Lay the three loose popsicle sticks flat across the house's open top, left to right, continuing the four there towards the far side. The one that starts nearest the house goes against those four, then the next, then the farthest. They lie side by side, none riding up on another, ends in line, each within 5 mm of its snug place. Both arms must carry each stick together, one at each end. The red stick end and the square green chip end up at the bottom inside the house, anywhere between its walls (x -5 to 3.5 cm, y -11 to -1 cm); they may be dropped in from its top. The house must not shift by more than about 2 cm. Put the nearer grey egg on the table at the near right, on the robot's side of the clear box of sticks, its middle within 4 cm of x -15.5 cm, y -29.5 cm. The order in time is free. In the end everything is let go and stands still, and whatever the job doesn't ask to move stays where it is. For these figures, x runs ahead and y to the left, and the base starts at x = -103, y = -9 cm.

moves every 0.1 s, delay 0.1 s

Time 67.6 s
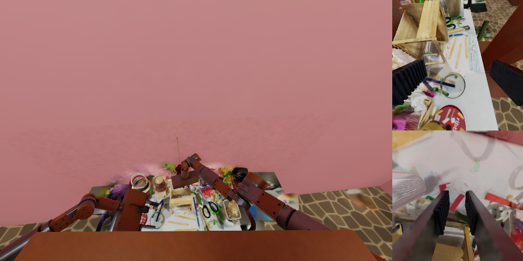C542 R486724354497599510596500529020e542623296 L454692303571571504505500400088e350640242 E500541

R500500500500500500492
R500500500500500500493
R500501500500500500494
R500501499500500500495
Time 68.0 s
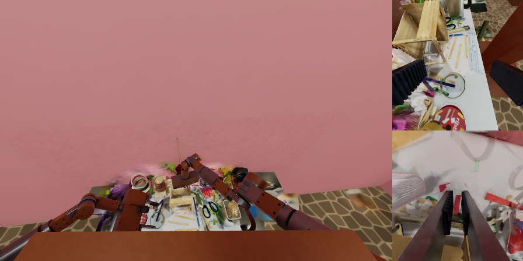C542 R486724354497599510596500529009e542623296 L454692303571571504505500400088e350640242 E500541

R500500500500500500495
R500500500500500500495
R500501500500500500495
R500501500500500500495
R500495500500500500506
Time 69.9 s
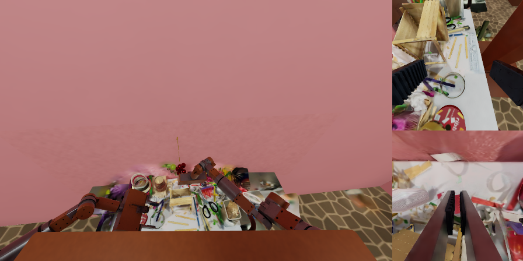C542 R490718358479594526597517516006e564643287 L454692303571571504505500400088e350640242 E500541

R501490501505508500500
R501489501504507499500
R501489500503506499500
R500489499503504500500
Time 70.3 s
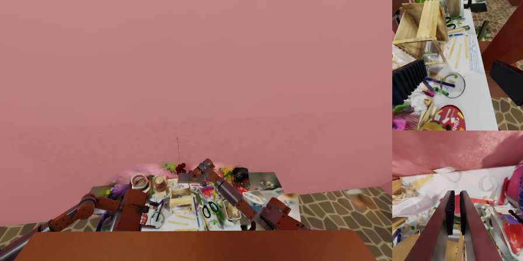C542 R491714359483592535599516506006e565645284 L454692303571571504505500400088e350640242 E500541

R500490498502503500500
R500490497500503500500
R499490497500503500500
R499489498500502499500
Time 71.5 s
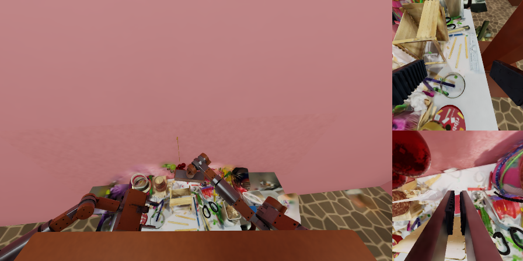C542 R490701354490594533599512496006e560643284 L454692303571571504505500400088e350640242 E500541

R497491494497499498500
R497491494497499499500
R497492493496499499500
R496492493496499499500
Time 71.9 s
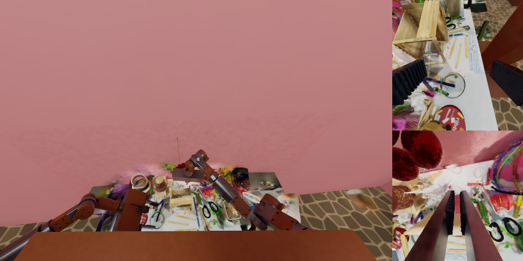C542 R489697351492596528600509496006e558641286 L454692303571571504505500400088e350640242 E500541

R496493493496499499500
R497493492496498498500
R496494491496498498500
R496495491497498499500
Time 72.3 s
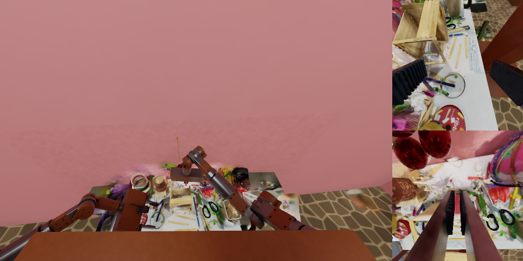C542 R488694347494597522600506498006e555639288 L454692303571571504505500400088e350640242 E500541

R496496490497498499500
R497497490496498498500
R496497490497497498500
R496498490497497499500
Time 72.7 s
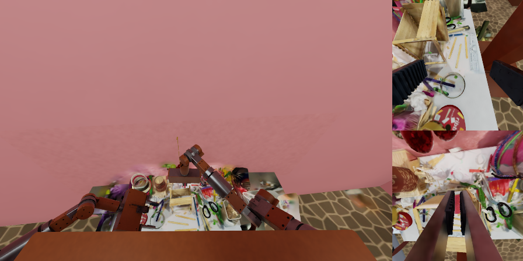C542 R487692343496599516600504501006e553637288 L454692303571571504505500400088e350640242 E500541

R495499489496497499500
R496500490497498498500
R495499490497498498500
R495499490497497499500
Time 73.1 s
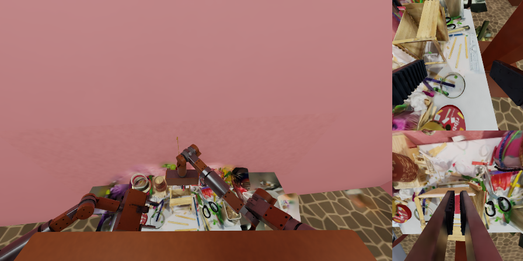C542 R485691338498599511600502504006e550636288 L454692303571571504505500400088e350640242 E500541

R495500491497497499500
R496501491497497498500
R498500494498498499500
R499503497
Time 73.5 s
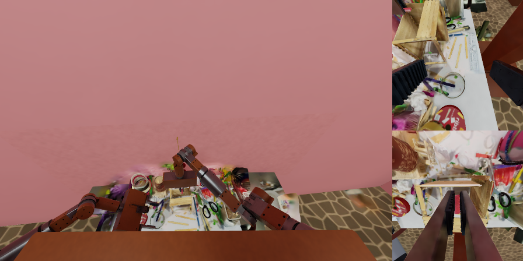C542 R483691334499600506600500508006e548634288 L454692303570571504505500400088e350640242 E500541

R500507498
R500507498
R501507499
R501507500e504500504
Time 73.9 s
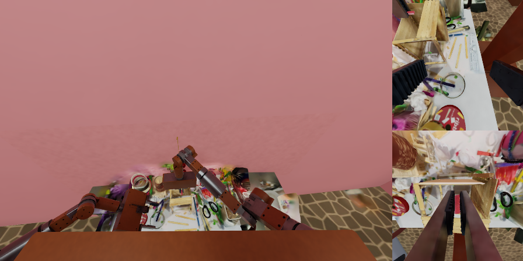C542 R483693334499600506600500509006e548634288 L454692303570571504505500400088e350640242 E500541

R500507500e504500504
R501506500
R500504500
R500505500
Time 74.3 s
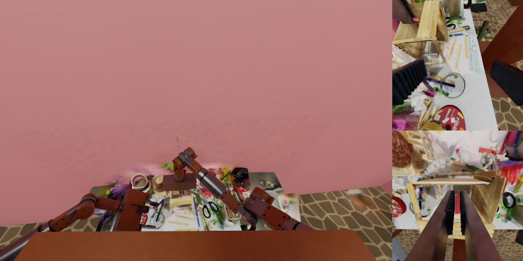C542 R483696333499600506600500509006e549635288 L454692303570571504505500400088e350640242 E500541

R500505500
R500505500
R501505500
R501503500
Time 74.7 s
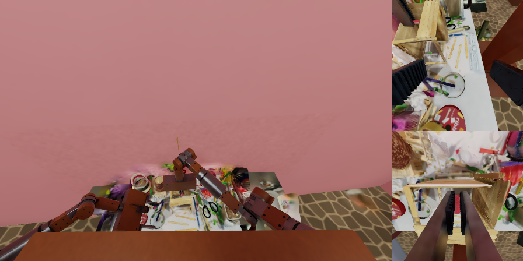C542 R483697334499600506600500509006e549635288 L454692303570571504505500400088e350640242 E500541

R500503500
R500504500
R500505500
R500505500
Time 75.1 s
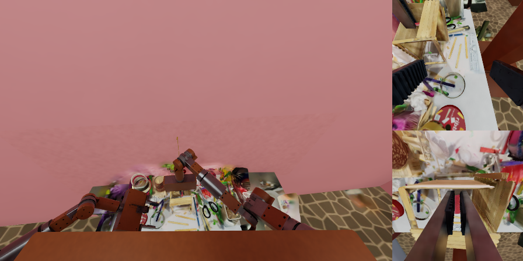C542 R483699334499600506600500509006e549635288 L454692303571571504505500400088e350640242 E500541

R500505500e503499504
R500503500e503499505
R502502501
hold
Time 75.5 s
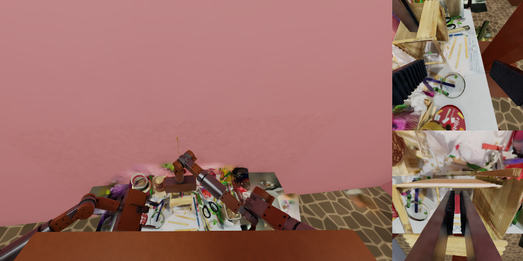C542 R483701333500600506600500509006e549635288 L454692303570571504505500400088e350640242 E500541

hold
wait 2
R500500500500500500514
R500501500500500500514
R500501500500500500507
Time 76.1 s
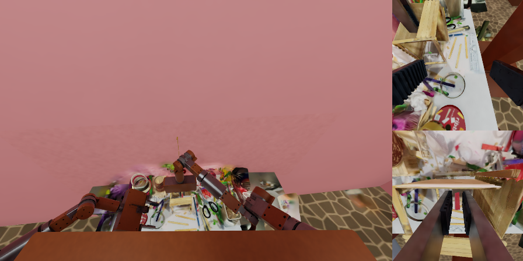C542 R483701333500600506600500509016e550635289 L454692303570571504505500400088e350640242 E500541

hold
hold
hold
R500494500
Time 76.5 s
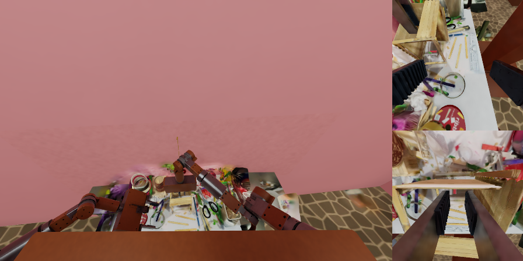C542 R483701333500600506600500509020e550635289 L454692303570571504505500400088e350640242 E500541

R500488500
R499487501
R500493501
R500492500
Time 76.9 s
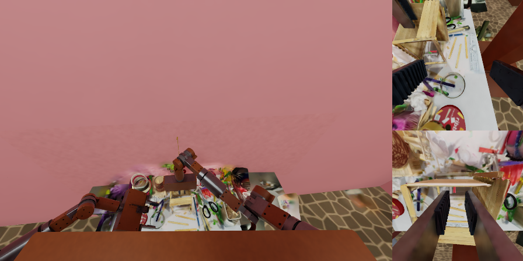C542 R483697333500600506600500509020e550634290 L454692303570571504505500400088e350640242 E500541

R500488500
R499486501
R499493500
R501493500500500500540
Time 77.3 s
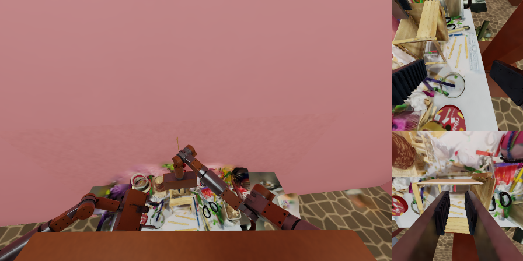C542 R483692334500600506600500509020e550634291 L454692303570571504505500400088e350640242 E500541

R504489499500500500540
R505487499500500500539
R503493499500500500526
R503493499500500500514
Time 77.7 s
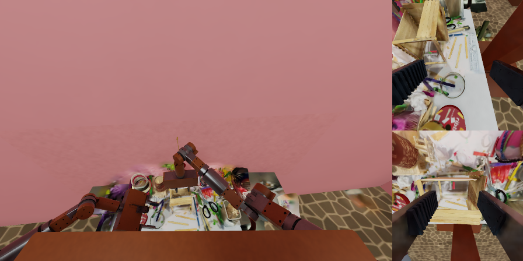C542 R485688333500600506600499509061e550633292 L454692303570571504505500400088e350640242 E500541

R506490499e507500506
R507489499e509500507
R505493501
R501498501
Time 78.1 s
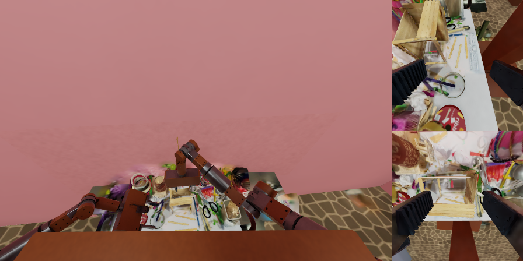C542 R487684332500600505600500509069e552633293 L454692303570571504505500400088e350640242 E500541

hold
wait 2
R517505501501501496500e508504501
R560514503502503485500e525511503
R603519503503505473500e542516505
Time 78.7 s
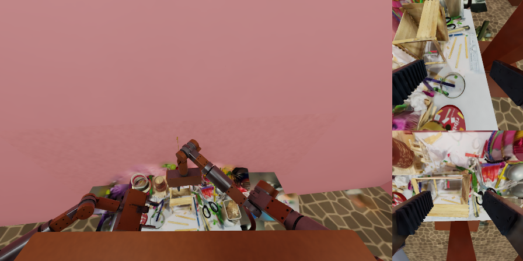C542 R494684333506600507599493508069e556634294 L454692303570571504505500400088e350640242 E500541

R623517498504507468500e553517505
R609508493504507471500e550515502
R574503492502505481500e534509500
R528501497501502493500e514504500
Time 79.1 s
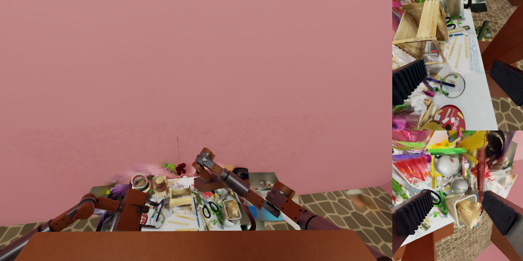C542 R540689332547588509588453497069e574640296 L454692303570571504505500400088e350640242 E500541

R505501500
hold
hold
hold
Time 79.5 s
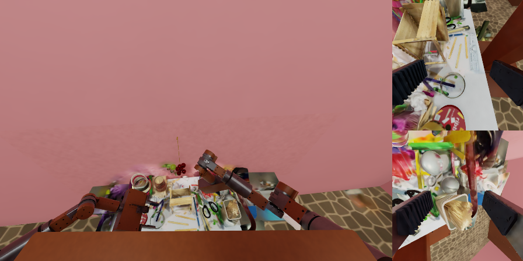C542 R544689331550586509586450496069e577641296 L454692303570571504505500400088e350640242 E500541

R501511500497498500500e500501499
R504533501490495500500e499502497
R508548500485493499500e497503496
R508539498488495499500e497502497
R504517498495498499500e498501499
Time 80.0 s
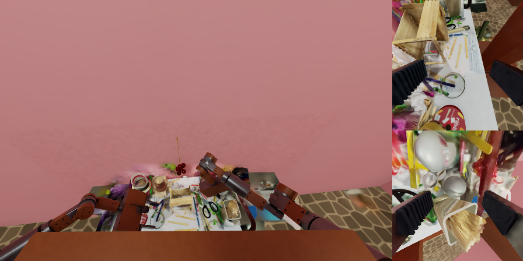C542 R546703332551586500586450510069e577641295 L454692303570571504505500400088e350640242 E500541

R501503500
hold
hold
hold
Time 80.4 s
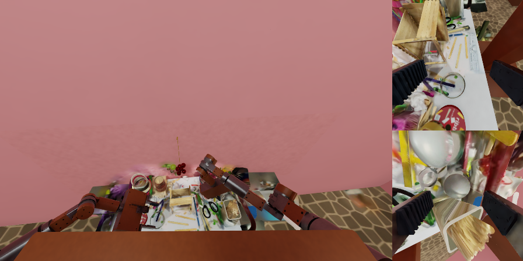C542 R546706331551586498585449512069e576641294 L454692303570571504505500400088e350640242 E500541

R503506500
R506511500
R507512500
R507512500
R506512500
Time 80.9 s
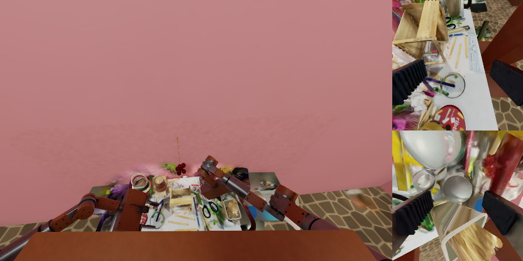C542 R548709331551586498586450512069e577642293 L454692303570571504505500400088e350640242 E500541

R506511499e500507490
R504507499e498507490
R503507498
R504508500
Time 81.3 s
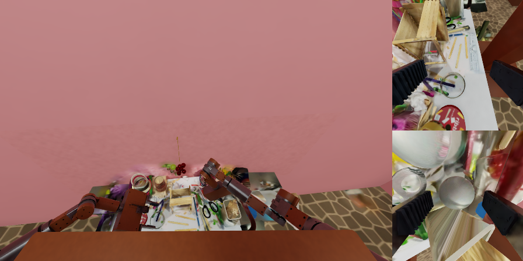C542 R550713331551586498585449512069e578644290 L454692303570571504505500400088e350640242 E500541

R504508500
R503507500
R503506500
R502504500
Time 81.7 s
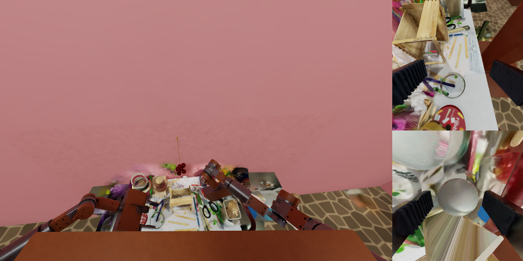C542 R552716331551586498586450512069e578645290 L454692303570571504505500400088e350640242 E500541

R503504499
R503504500
R502503500
R501502500499500500495e498503495
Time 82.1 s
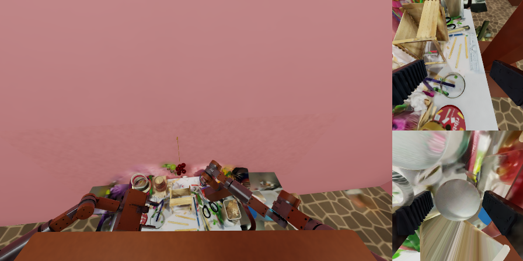C542 R553718331551586498586450512069e579646289 L454692303570571504505500400088e350640242 E500541

R500501500499500500495e497503495
R499501499500500501492
R500501500500500500492
R500500500500500500492
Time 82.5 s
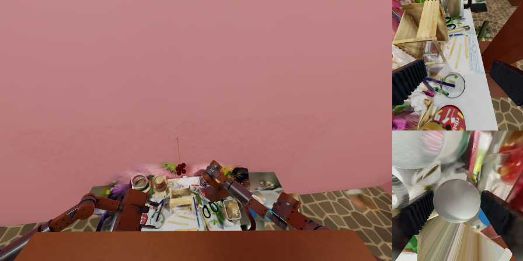C542 R553718331551586498585450512060e578646288 L454692303570571504505500400088e350640242 E500541

R500500500500500500492
R500501500500500500492
R500500500500500500495
R500500500500500500495
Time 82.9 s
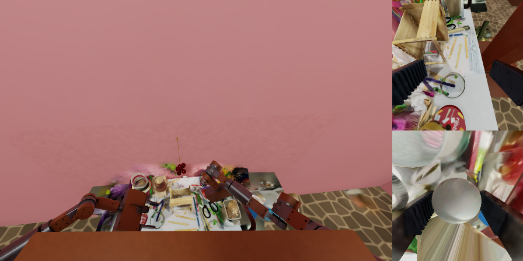C542 R553718331551586498585450513057e578646288 L454692303570571504505500400088e350640242 E500541

R498495500500500500506
R497489500
R496487501
R497492501
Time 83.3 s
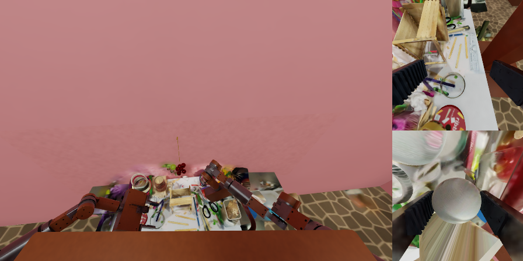C542 R553716331551586497585449512057e578646288 L454692303570571504505500400088e350640242 E500541

hold
hold
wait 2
R498496503501499499500
R495492506502499497500
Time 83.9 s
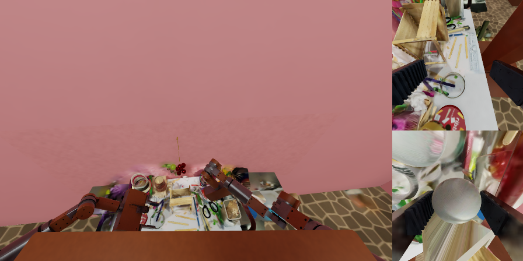C542 R552714331551586498585449512057e577645289 L454692303570571504505500400088e350640242 E500541

R493490507503500496500
R495493504502500498500
R495493503502499498500
R493491504502499496500
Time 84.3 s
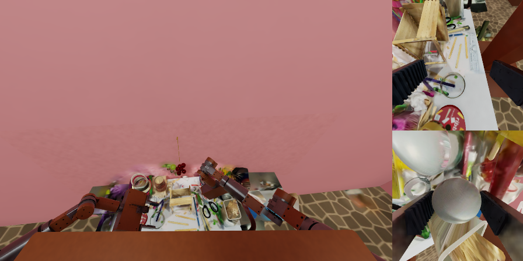C542 R549710333555584501583446512057e574644291 L454692303570571504505500400088e350640242 E500541

R492490506503500496500
R495495504
R493496501501500498500
R490493500502500496500
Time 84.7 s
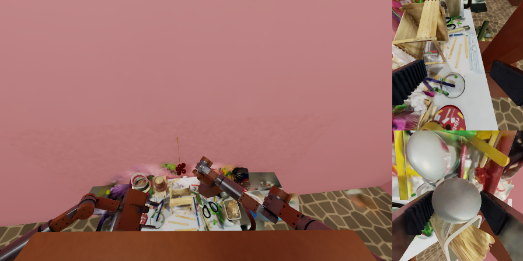C542 R547707335559581504580441511057e569642292 L454692303570571504505500400088e350640242 E500541

R488492501503499496500e480498495
R493496500e487500494
R491498497501500499500
R489498496
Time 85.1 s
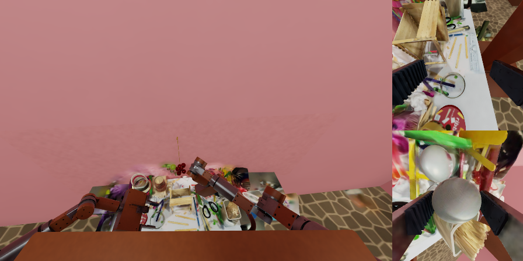C542 R543704336562578507578437509057e564640291 L454692303570571504505500400088e350640242 E500541

R486497496502501499500
R492498498
R492500496
R490501493500500501500
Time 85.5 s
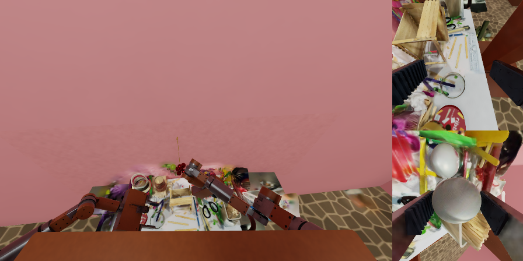C542 R539703333563577507577436507057e559639290 L454692303570571504505500400088e350640242 E500541

R488500491501501502500
R493500495
R493501494500501503500
R492502491500501504500e500507490
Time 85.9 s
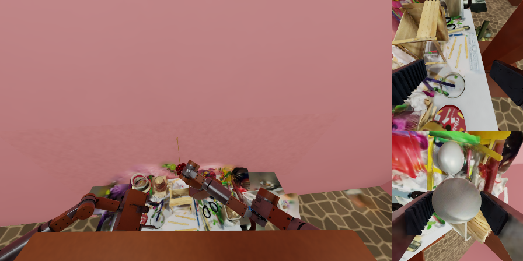C542 R535703331562578508578438506057e557640288 L454692303570571504505500400088e350640242 E500541

R491502489500501505500e500507489
R494501492499501503500
R497501493499501503500
R495502489499501505500
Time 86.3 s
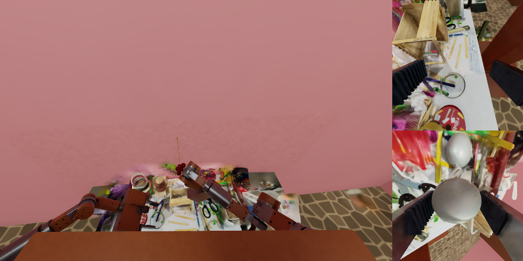C542 R532703328557582507582443505057e558642285 L454692303570571504505500400088e350640242 E500541

R494502487499502505500
R497501492500501503500
R498501492500501503500
R497502488499502504500
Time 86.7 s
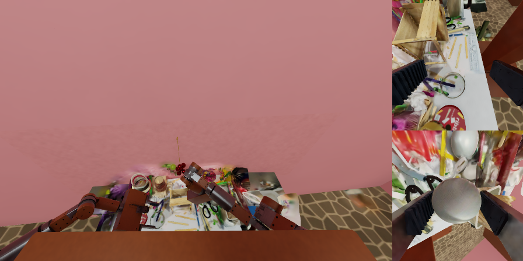C542 R530703323552585505585448504057e560644283 L454692303570571504505500400088e350640242 E500541

R497502486499502504500
R499502491
R499502491499501502500
R499502488499502503500
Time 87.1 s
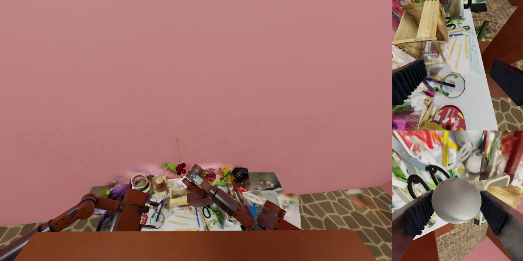C542 R529704319548588503588452503057e562647280 L454692303570571504505500400088e350640242 E500541

R499502486500503503500
R500502491
R500502491499501501500
R501502488499502501500
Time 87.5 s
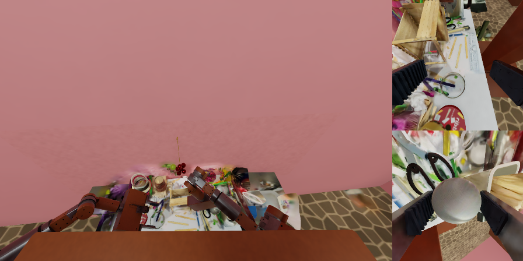C542 R529705314545589501589455501057e563649276 L454692303570571504505500400088e350640242 E500541

R501503486499502501500
R500502491
R501503491500502501500
R502504488
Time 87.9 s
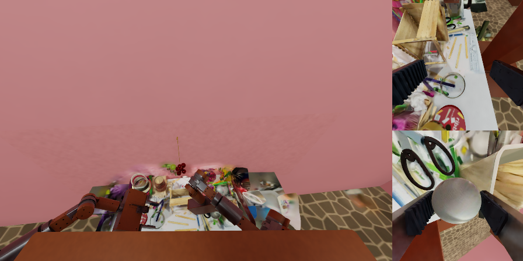C542 R529705309544590499590456499057e564650274 L454692303570571504505500400088e350640242 E500541

R503504487499502500500
R502502491
R502503492500502500500
R503505489
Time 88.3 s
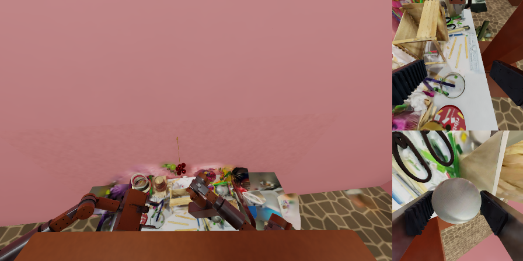C542 R530706305543590497590457497057e565652271 L454692303570571504505500400088e350640242 E500541

R504506487499502500500
R503504493
R504504493499501499500
R505506490499501498500
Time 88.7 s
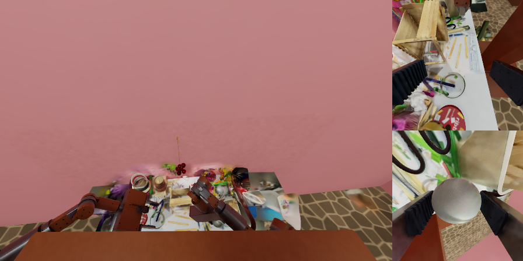C542 R531708300543590495590456496057e567654268 L454692303570571504505500400088e350640242 E500541

R506508489498501498500
R504505494
R504506495499501499500
R506509492498501498500
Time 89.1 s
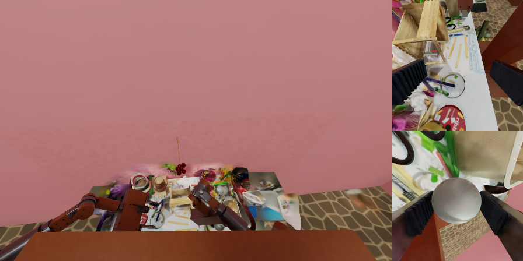C542 R533710297545589493589455495057e567654266 L454692303570571504505500400088e350640242 E500541

R507509491498501497500
R504506494
R502508496499500499500
R504511496498500499500
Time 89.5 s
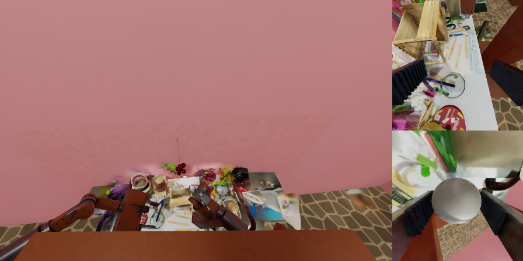C542 R536714294548587490587452496057e568655264 L454692303570571504505500400088e350640242 E500541

R504512495498501498500
R503508497
R501504499
R500504500
